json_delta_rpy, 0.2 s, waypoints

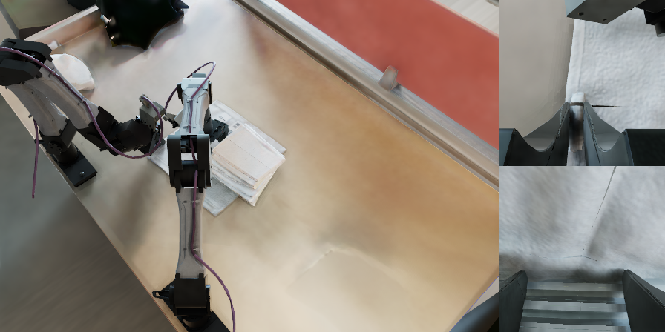R 343 32 21, 2 -5 -100, 95 31 0, 62. L 242 178 24, 85 15 -51, 16 -99 -1, 9. Camera -95 -608 1087, 37 42 -83, 75 -66 0

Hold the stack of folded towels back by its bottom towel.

{"right": {"rotation": {"roll": 0.1, "pitch": 0.0, "yaw": 0.0}}, "left": {"position": {"x": 0.1, "y": 0.4, "z": 0.2}, "rotation": {"roll": 0.1, "pitch": -0.1, "yaw": 0.1}, "grip": 0.00}}
